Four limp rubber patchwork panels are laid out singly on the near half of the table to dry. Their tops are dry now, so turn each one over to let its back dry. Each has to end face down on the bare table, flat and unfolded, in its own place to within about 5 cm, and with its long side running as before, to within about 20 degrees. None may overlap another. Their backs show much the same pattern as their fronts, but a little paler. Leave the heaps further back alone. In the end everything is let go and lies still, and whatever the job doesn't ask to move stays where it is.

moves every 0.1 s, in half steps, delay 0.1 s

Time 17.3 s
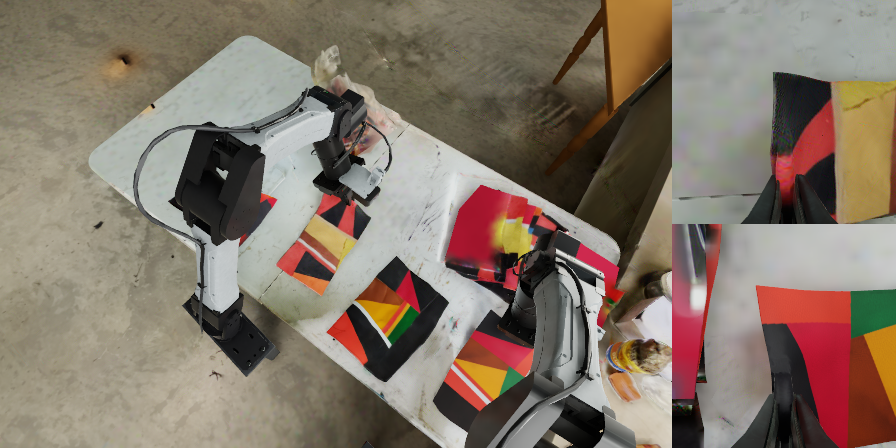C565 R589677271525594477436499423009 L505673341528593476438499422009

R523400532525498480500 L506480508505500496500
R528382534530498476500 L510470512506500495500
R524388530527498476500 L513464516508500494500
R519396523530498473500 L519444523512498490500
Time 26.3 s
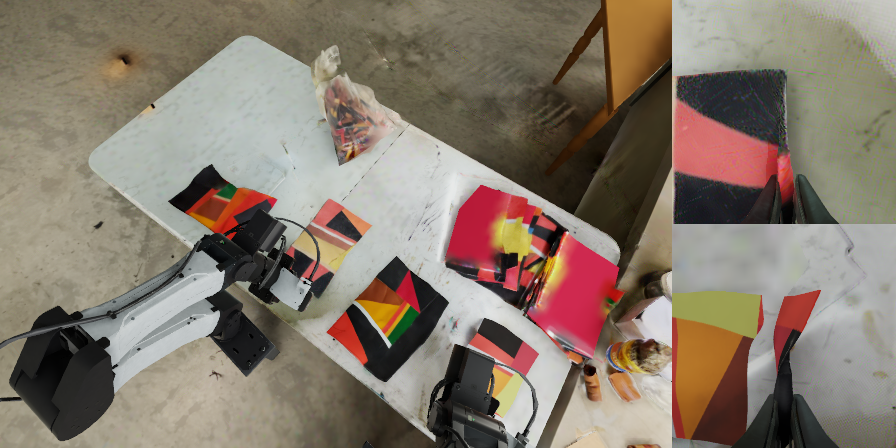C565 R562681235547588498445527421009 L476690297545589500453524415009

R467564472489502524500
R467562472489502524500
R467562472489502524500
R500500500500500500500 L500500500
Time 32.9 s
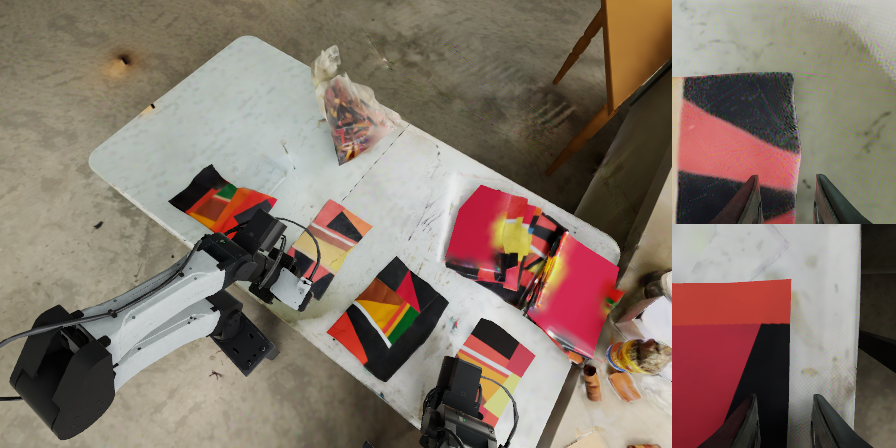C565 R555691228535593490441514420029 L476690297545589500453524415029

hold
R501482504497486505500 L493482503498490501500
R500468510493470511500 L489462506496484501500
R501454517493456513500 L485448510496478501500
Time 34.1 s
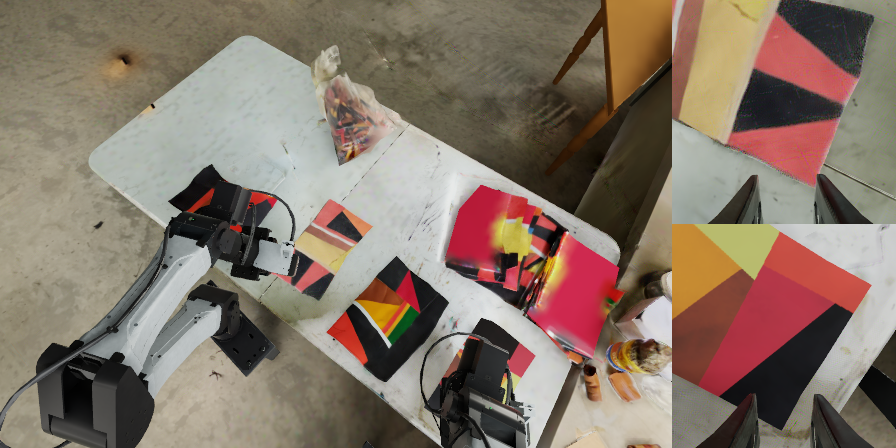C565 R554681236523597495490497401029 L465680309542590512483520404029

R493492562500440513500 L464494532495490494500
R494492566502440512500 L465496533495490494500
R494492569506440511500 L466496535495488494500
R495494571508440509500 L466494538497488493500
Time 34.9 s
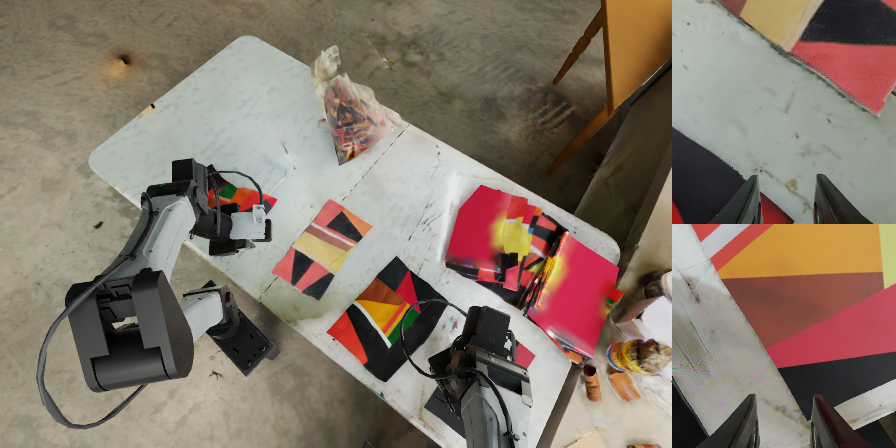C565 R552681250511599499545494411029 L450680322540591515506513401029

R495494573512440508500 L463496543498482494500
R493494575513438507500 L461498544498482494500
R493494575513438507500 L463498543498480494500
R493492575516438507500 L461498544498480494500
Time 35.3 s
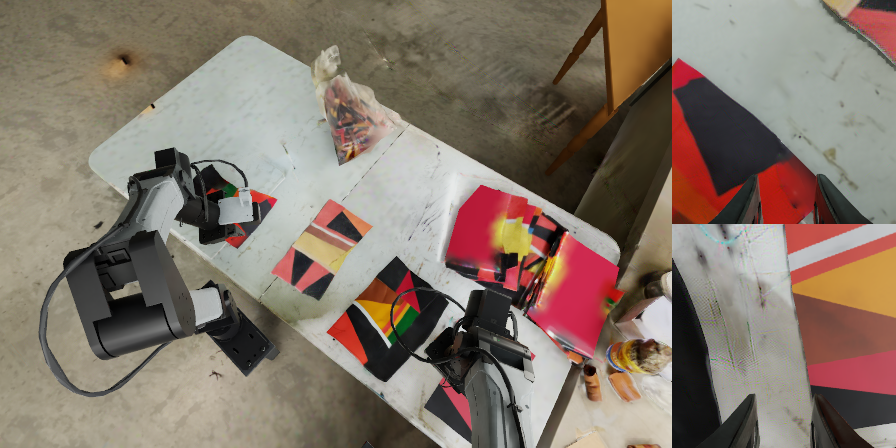C565 R551681257505600502568498427029 L443679329538591517517512402029

R493492575516438507500 L461498544496478495500
R493492575516438507500 L461498544495476494500
R492494576516438507500 L460500543493474495500
R492494576518438506500 L459502541493474495500
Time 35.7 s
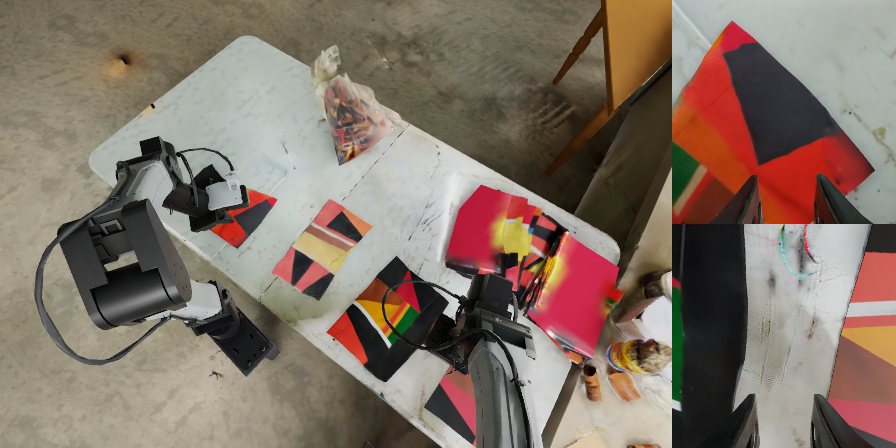C565 R551682265500600506586503449029 L436679337537591521528511405029

R490494574521440507500 L456502541493474495500
R489492573521440507500 L456504541493474495500
R489492576521440507500 L453504540492472496500
R489494576522438505500 L454504539492472496500
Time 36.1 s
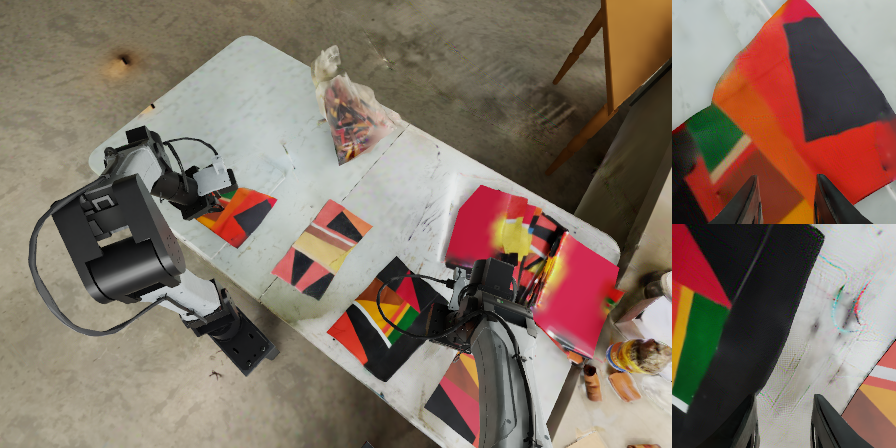C565 R550682273495599509596508475029 L429679344535591524540509409029

R488494574522438505500 L453504538490472498500
R485496571522438505500 L452506539490472498500
R485494574523438507500 L452508539489472496500
R485498574525438506500 L452510536489472496500
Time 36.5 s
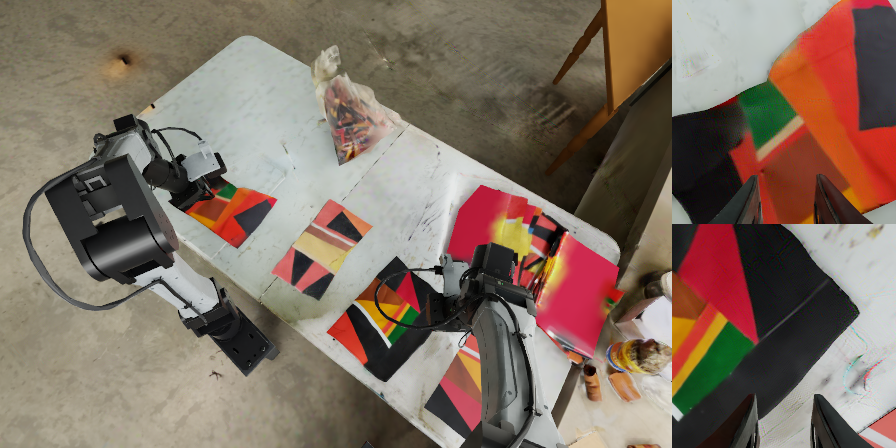C565 R549682281489599513599510503029 L422678352532591526551507415029

R485500571525440506500 L452510536489472496500
R484506569527440504500 L454514532489472496500
R484508569528440506500 L454520532489472496500
R485510568528442506500 L458526528489472496500
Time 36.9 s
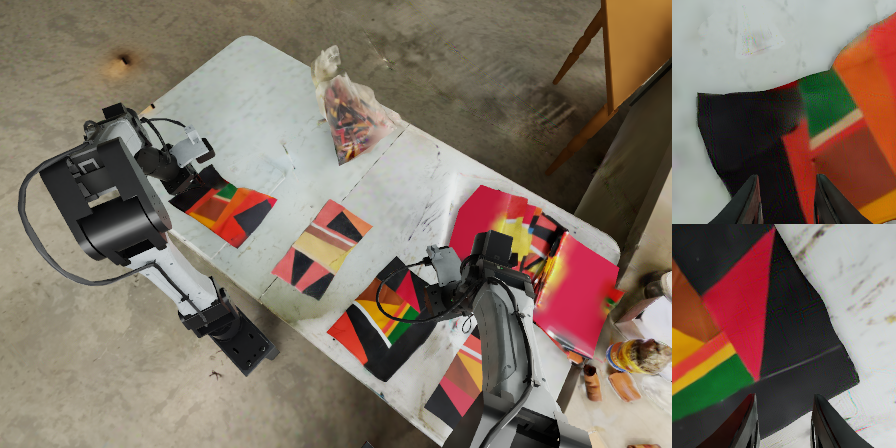C565 R549684288484597516594511531029 L414679360529591528562504422029

R484508564527448504500 L463530524490476498500
R485506558527456504500 L469528519492478496500
R487500544521470504500 L478520510493484498500
R487500541519474505500 L479518509494486499500
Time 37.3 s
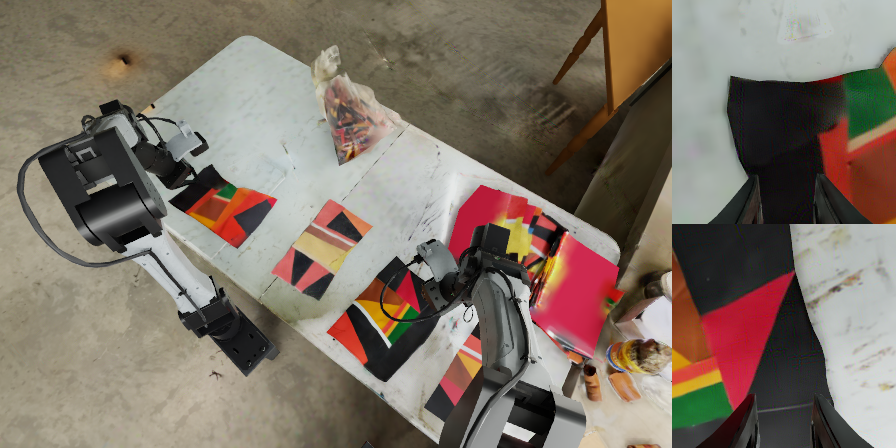C565 R548686294479596518585509553029 L410682364527592528570501429029

R488498540518478503500 L481518508494488499500
R490500542517478505500 L479520509496488498500
R488500540517480505500 L481522508496490498500
R488500540517480505500 L481522508496490498500
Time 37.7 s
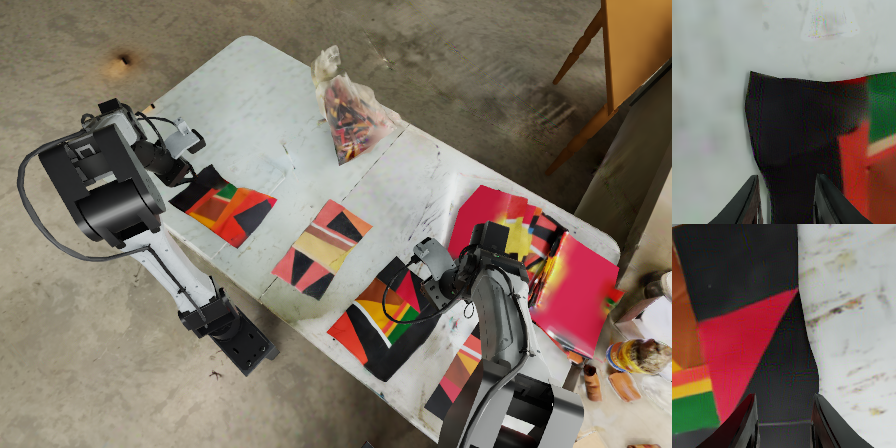C565 R548687296477595520579507561029 L408683366526592528573500432029

R486500537517480505500 L482520509494490499500
R488500536515484506500 L483518508494492499500
R488498533514488504500 L487516503496494498500
R490496529512492506500 L492514496496496498500
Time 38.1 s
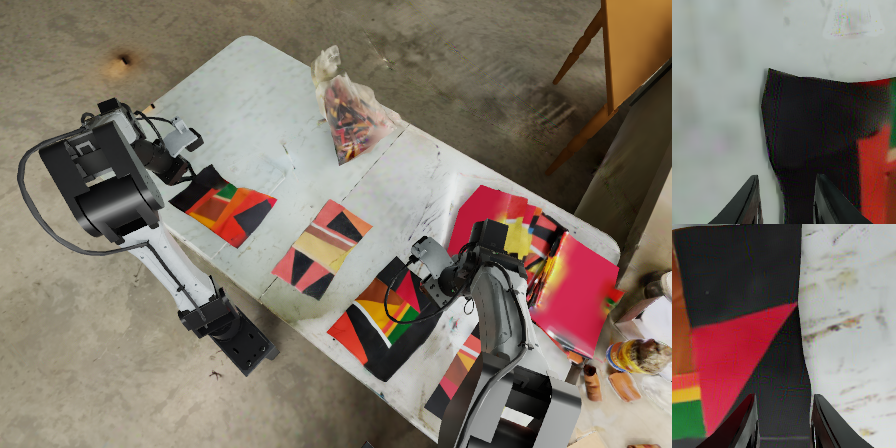C565 R547688298475595521574505567029 L406684368525593529576500435029

R490494526512494506500 L493514495496496498500
R490494526509496505500 L495514494496496498500
R492494525509496505500 L495512494
R492496522508498504500 L496512495
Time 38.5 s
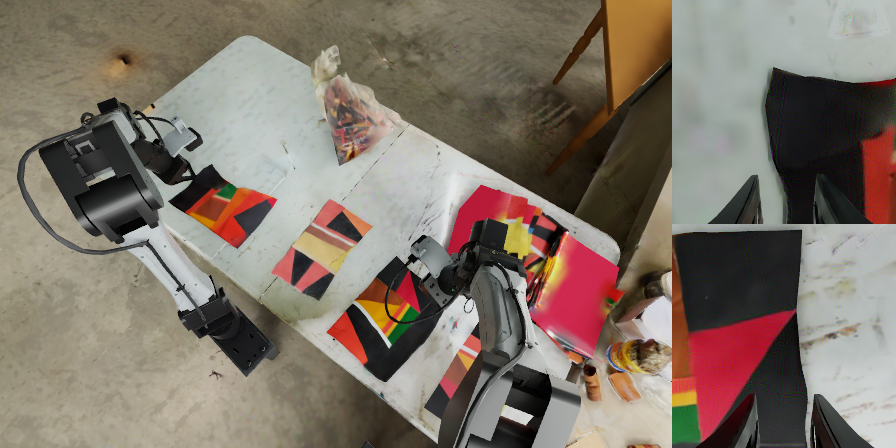C565 R547688299474594522573504569029 L405685368524593529576500435029

R493498513505498503500 L497510497
R495500507 L500506497
hold
hold
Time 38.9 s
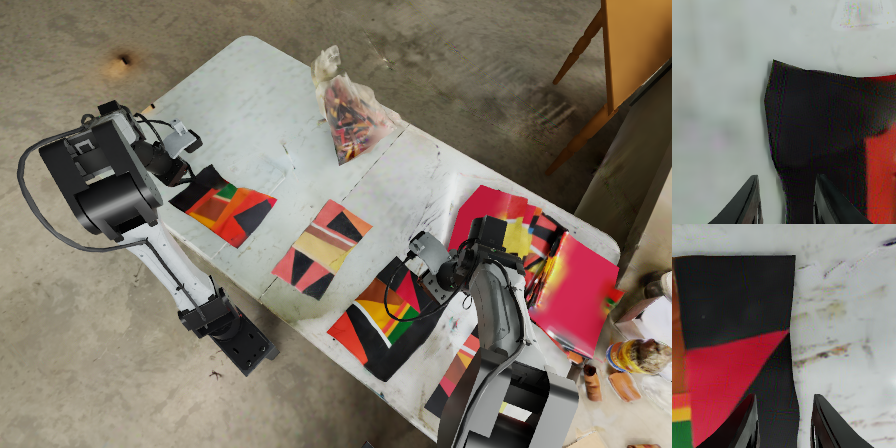C565 R546688301472593525572503570029 L405686367525593528577498436029

hold
hold
R498510501502498499500 L493516498
R495520504502496496500 L488534497
R496530501502496496500 L489544496
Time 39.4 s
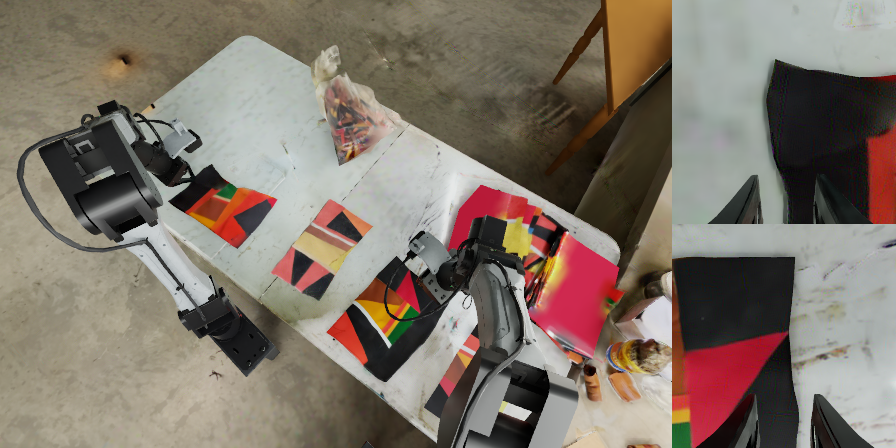C565 R546688302472593525572503570029 L404687368524593528577499437029

R496540495 L496550495
R498540488 L505538496
R501534489 L504526499
R501524489 L504516499
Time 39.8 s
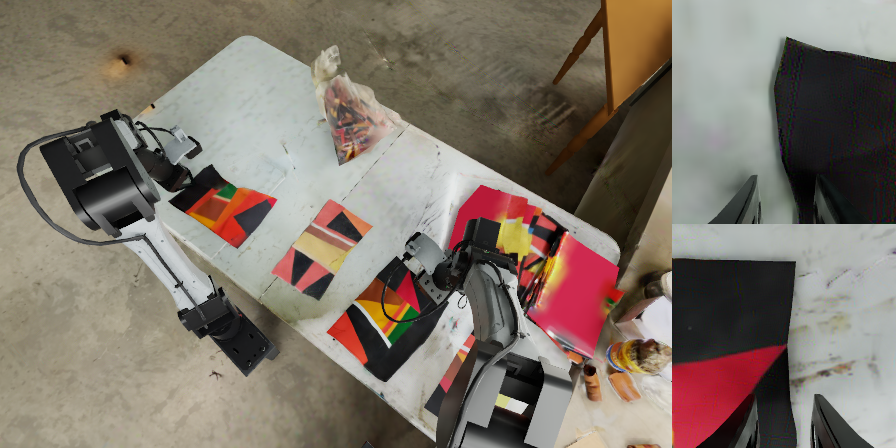C565 R545692303472593526570501571029 L403693367524593528578498438029

R501516489 L506514498
R500514487496500498494 L506514498500504500494
R500514484494500499494 L505512496499504498494
R500514484494500499488 L505512496500502500488
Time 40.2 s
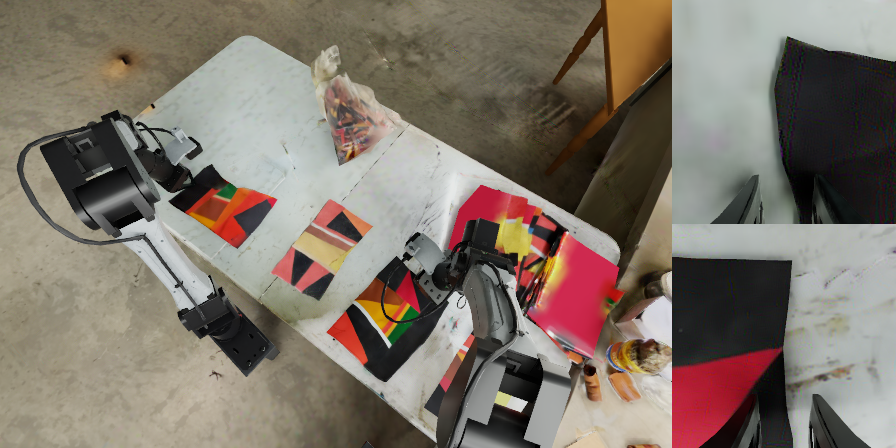C565 R545693303473592527570500571026 L403693367525593528578498438026

R500514484494500499488 L502512499500502503488
R499514486494500499489 L500512500500502503489
R501512489496500498492 L495512504501502504491
R502510490496500498493 L497512503501502504492
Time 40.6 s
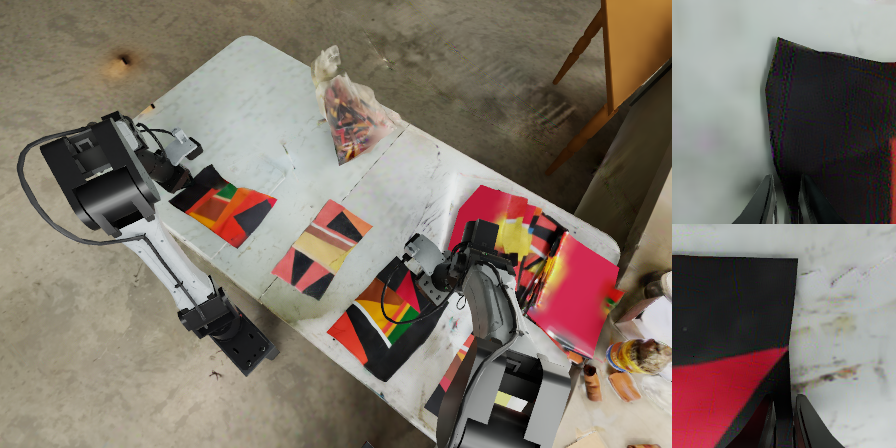C565 R545693303472592527570501571011 L403693367526593528578497438012

R501510489496500498495 L500512500500502503494
R501510489496500498495 L500512500500502503495
R501510489496500498495 L499512498500502503495
R500480487496500498504 L500482497500502503504
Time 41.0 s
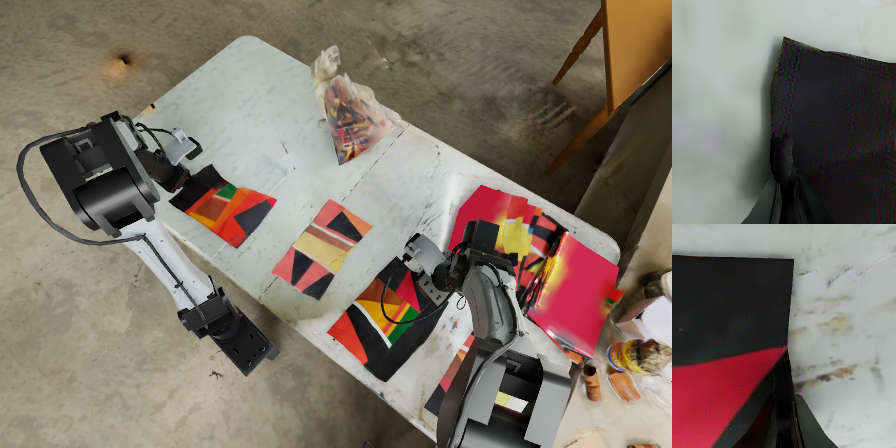C565 R545693303472592527570500571009 L403693367525593528578497438009

R499452486 L505452496
R495424484 L508424494
R492396481 L509396492
R493374488 L512370493
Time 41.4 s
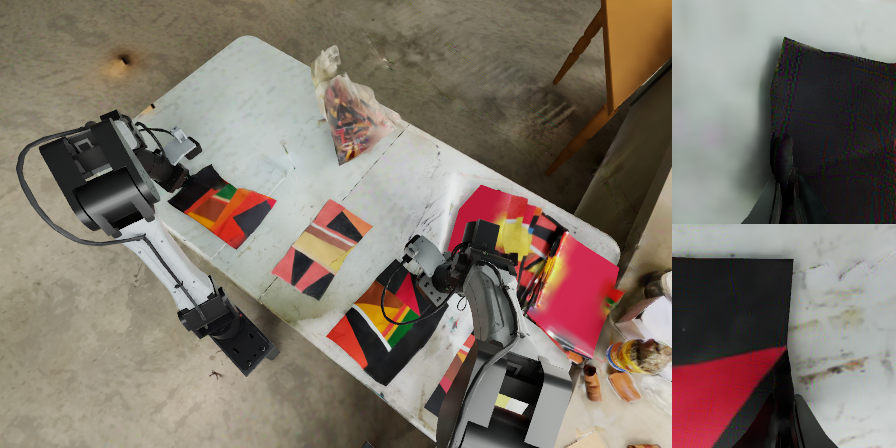C565 R544691301472593524570503571009 L403691366525593527578497438009

R492364493 L519362492
R495394494 L521394491
R497430493 L522432485
R498456494 L520462484496502495500
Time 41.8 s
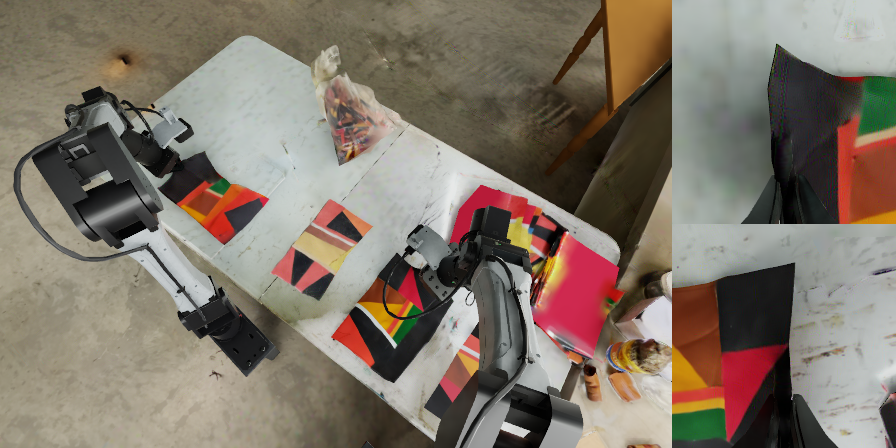C565 R543678300472593524569502572009 L403677368523593529578501437009

R502464499 L516468487
R503464503 L514468492
R504464505506502498500 L511466494
R502466506506502498500 L509468498
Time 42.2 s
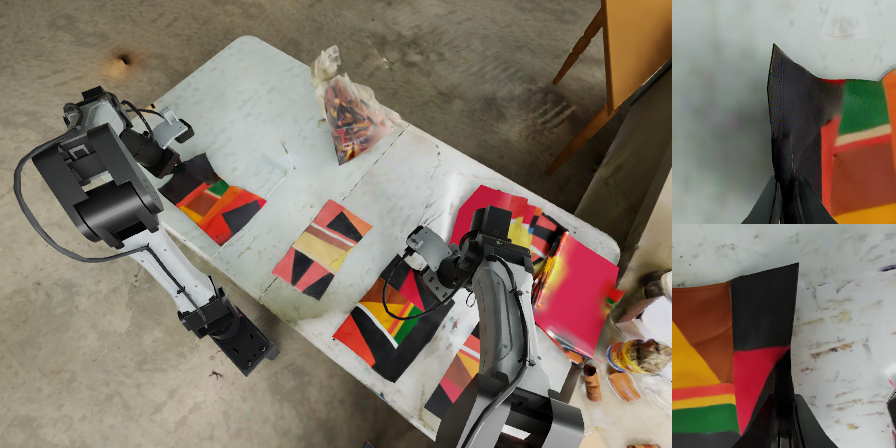C565 R543677299472593522569504572009 L404676366524593527578498437009

R502472506506502498500 L506472501
R502482506 L504482502
R501494504 L504494502
hold
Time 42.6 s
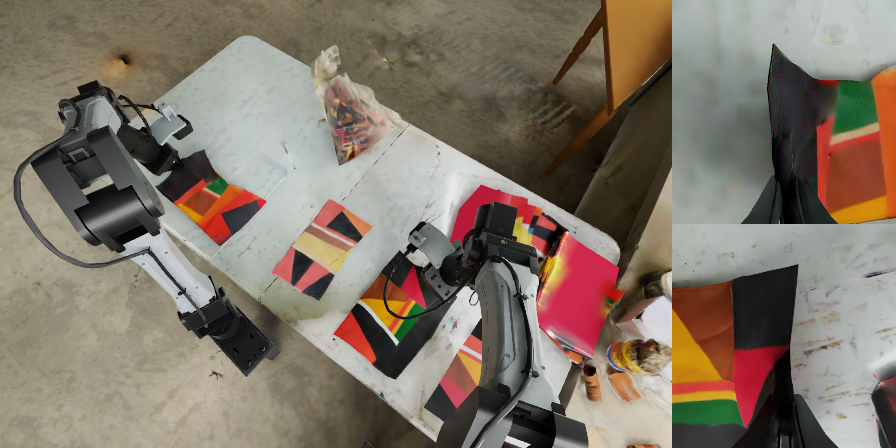C565 R543672300473593525570501572009 L405672365524593527578499437009

hold
hold
hold
R515482519506500495508 L500498503500500500508
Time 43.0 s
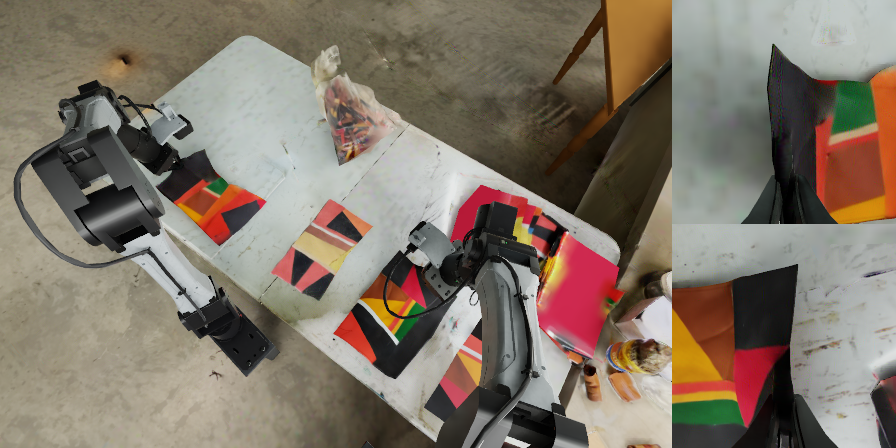C565 R543672300473593525570501571009 L405672365524593527578499437009

R533462535511500491500 L498496504
R542450546513498487500 L497492505
R535444531513498484500 L493482508503498503500
R525454508510498484500 L490472510
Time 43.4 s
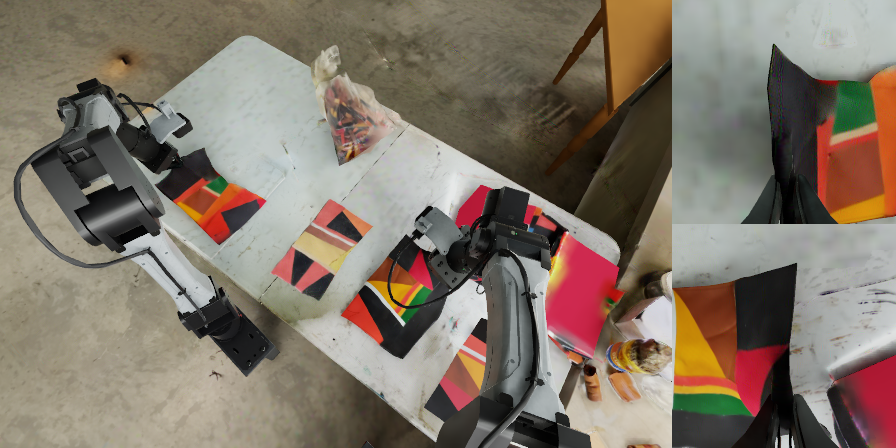C565 R546663306478592534570491571009 L405671366524593528577499437009

R519446495507498484500 L484456515504496505500
R520416499512498480500 L479442519505496509500
R518392503517498479500 L472420523504494512500
R517386502519498479500 L468402523504494515500
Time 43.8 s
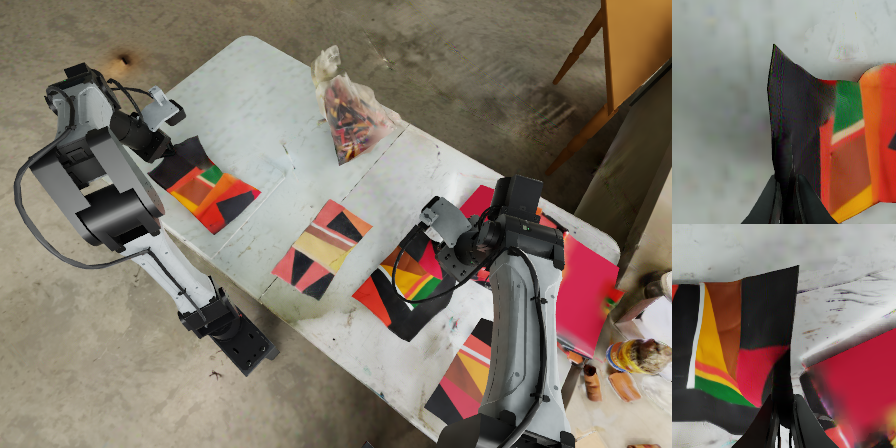C565 R549654307485591538569483570009 L402662370521592533578505437009

R503404488513496484500 L462396526504492515500
R491422476506496488500 L460410524501492514500
R479444468499496493500 L478450508494490512500
R474456462 L493478495492490512500
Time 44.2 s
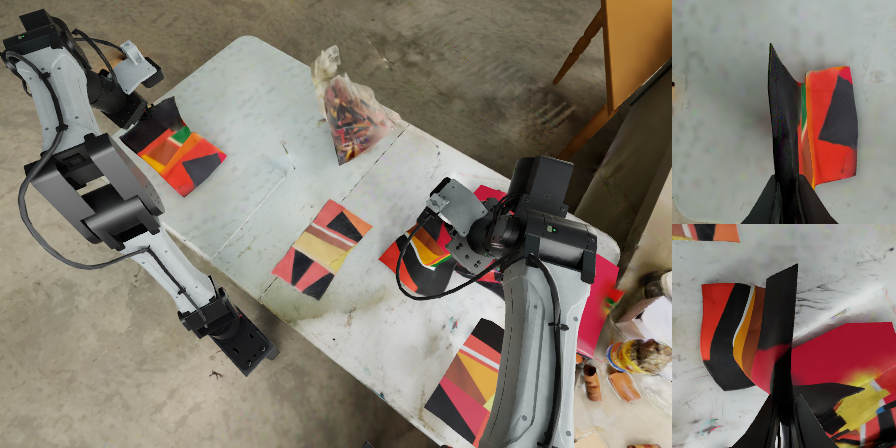C565 R550637307491588546567471568009 L397640377511589544577520440009

R476474463 L511492481489488506500
R479484468 L515480477491488505500
R497486490 L508462478495488504500
R512488506 L501450482498488504500
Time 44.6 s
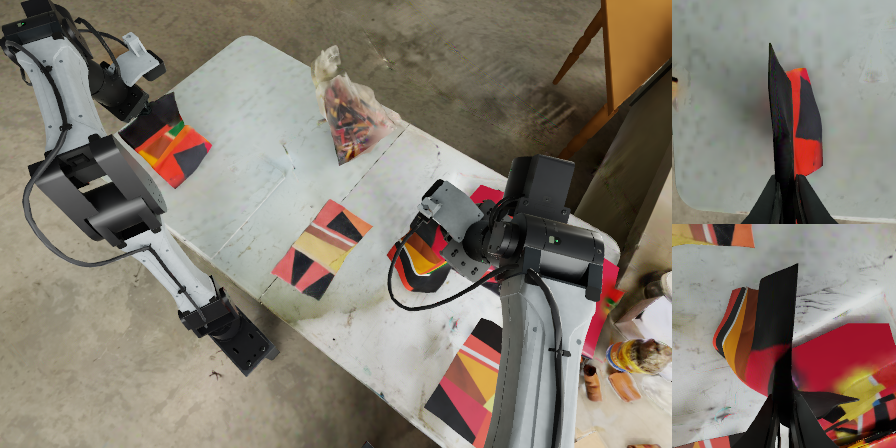C565 R545632302492588546565470569009 L400637376509591541578519441009

R523498520 L494458489499490506500
R528512529 L491476492498492504500
R512536508493500501500 L508514481494494502500
R497544490493500501500 L525538470494494502500
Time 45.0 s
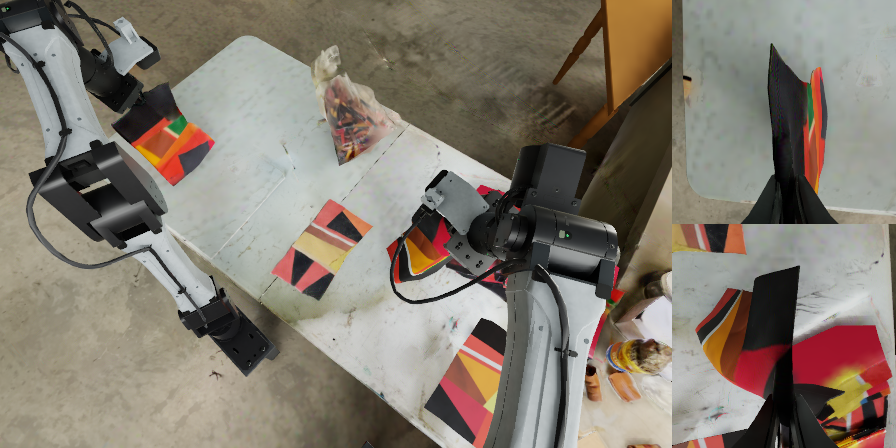C565 R546628304492588547566469569009 L400630374507590543580521443009

R475546469 L544550459495494504500
R463532458 L550542463503494507500
R463514463509500495500 L534526478509494511500
R463516470512500496500 L527532483512490511500
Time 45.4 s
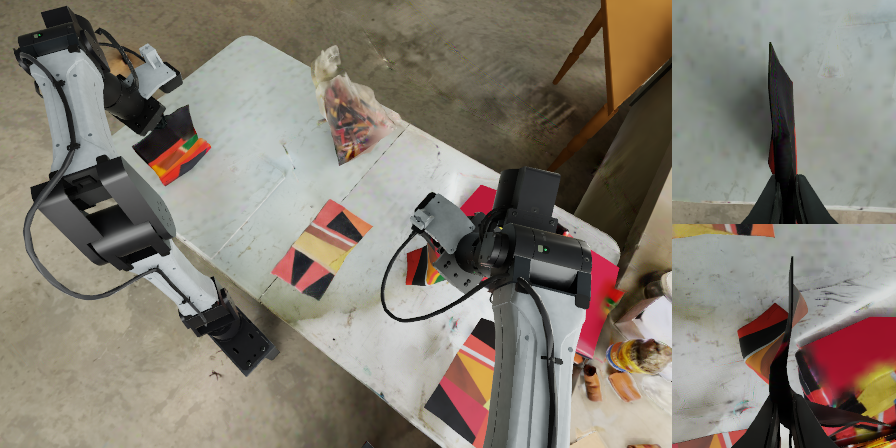C565 R542635297491591541566474571009 L411638366509592538579516441009

R470530475512502496500 L526544487512486511500
R472538478507502497500 L526550484508484509500
R476546483506502495500 L527548486510484510500
R478548489509502495500 L524548488512482511500
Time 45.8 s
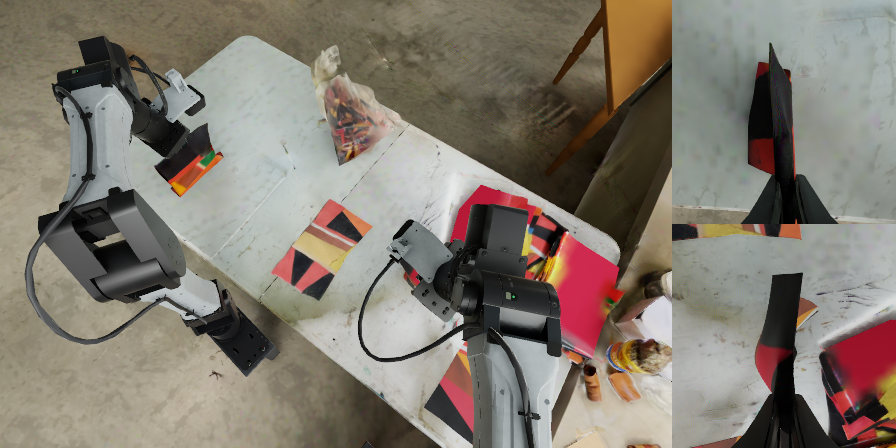C565 R535639289492590543564472571009 L419644359507592539580518443009

R480554488507502497500 L524552486510482510500
R476556483507502497500 L527552486510480510500
R471556480509502495500 L527552486512478508500
R471552480509502495500 L523548487512478508500
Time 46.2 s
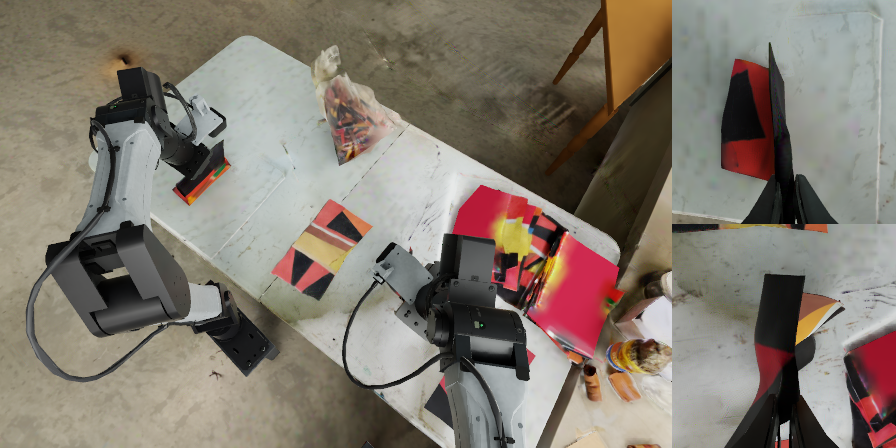C565 R530648284492590543563471572009 L428653354504591541582521446009

R468544477510502497500 L523548487511478507500
R467538475510504497500 L522550490511476507500
R476530483509504498500 L513542497509478505500
R475538482506504498500 L515540493509478505500
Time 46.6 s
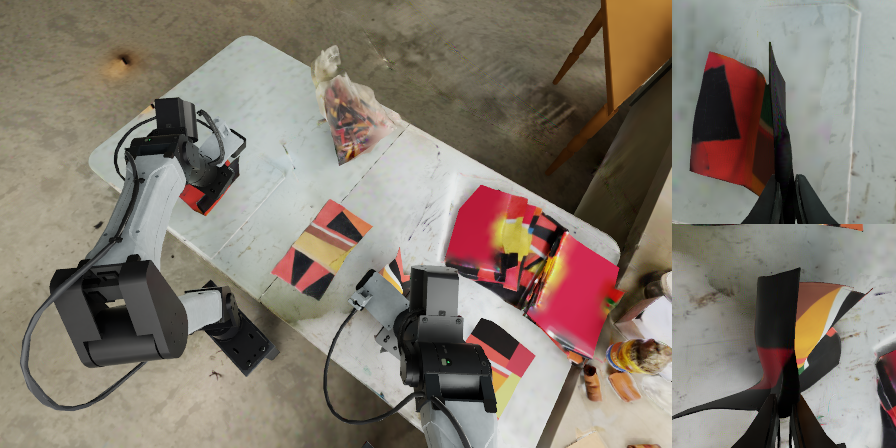C565 R523655276492589544562469573009 L436661348502590543584522450009

R477544485506504498500 L515534493511478504500
R477550480 L514534489509478505500
R482546487504504499500 L512526493508482507500
R490538498507506499500 L502520499508482507500
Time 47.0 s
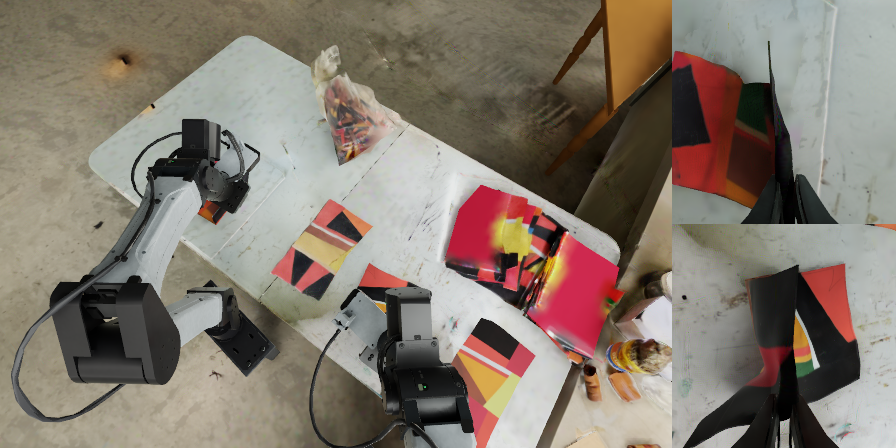C565 R518662271492589544561469573009 L442667344500590544586522454009

R493536501507506499500 L498518501507484505500
R494532502506504498500 L496516501505486506500
R497526503506504498500 L494514502505488506500
R499528498 L494514502505490506500
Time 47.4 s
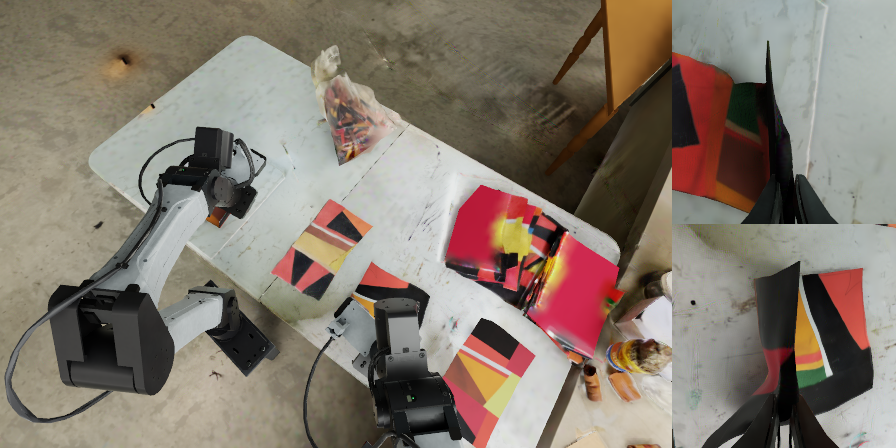C565 R516666270492588546561468572009 L444669343499589545587523456009

R501530494 L493514501505490506500
R501534492 L493514501505492506500
R504536489496504498500 L494512502505492506500
R506534488495504497500 L493512503505492506500
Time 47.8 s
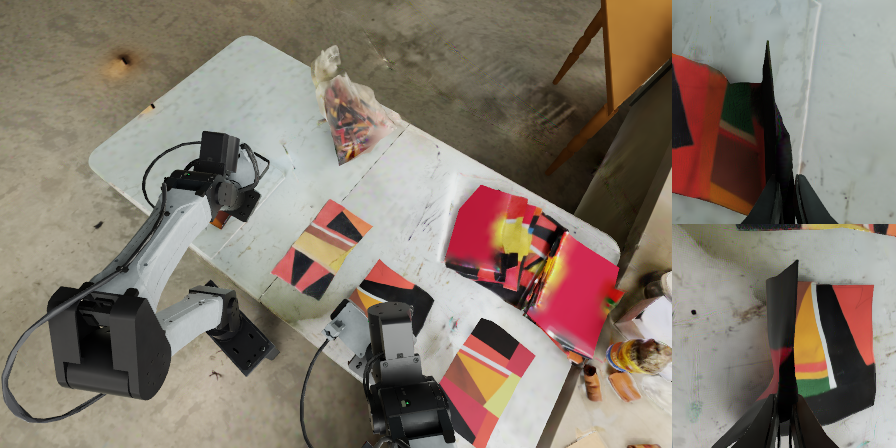C565 R514667270491587549562466571009 L446670342499589545587523457009

R507530489495504497500 L489510506505492506500
R507524492496504495500 L485508507505492506500
R506520495497504497500 L485506507505492506500
R509518495497504497500 L485506507502492506500
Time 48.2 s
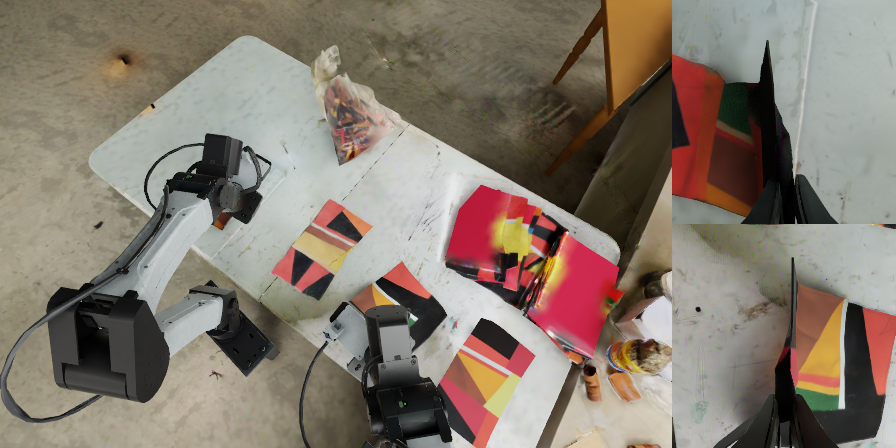C565 R514669269492587548562467571009 L446670341499589545587523457009

R509518495 L485508507502492506500
R509518495 L488506507502492506500
R509516495 L491506505501494504500
R506510498 L494506502
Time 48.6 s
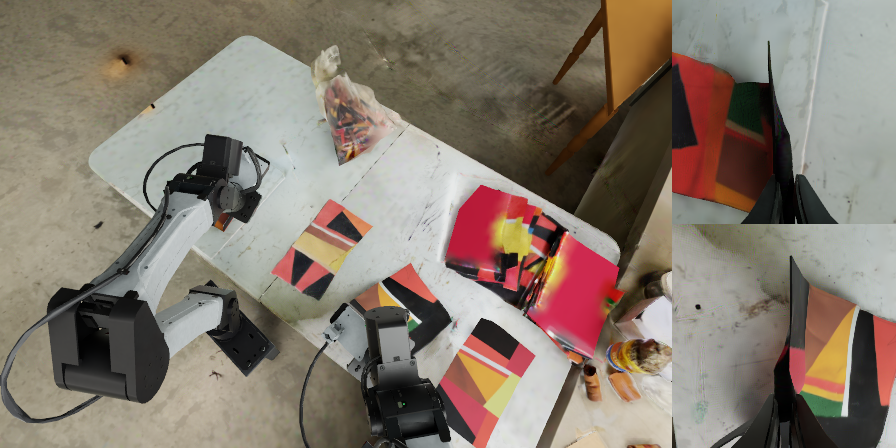C565 R514670269492588548562467571009 L445670342496588547588526460009

R503504500 L498506501
L500504500
hold
hold
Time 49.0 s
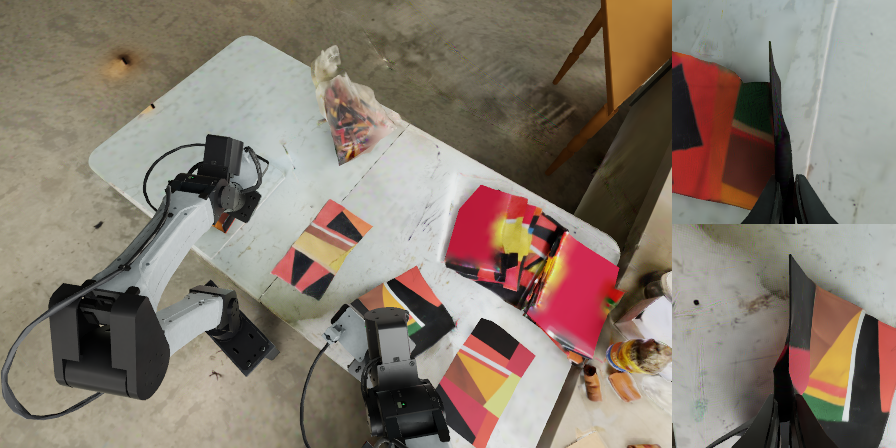C565 R515671268493588547562467571009 L444671342494588547588527461009

hold
hold
R484520493497502503500 L525516493
R472536484494506505500 L548534487501502502500
R469540481494508505500 L550538486
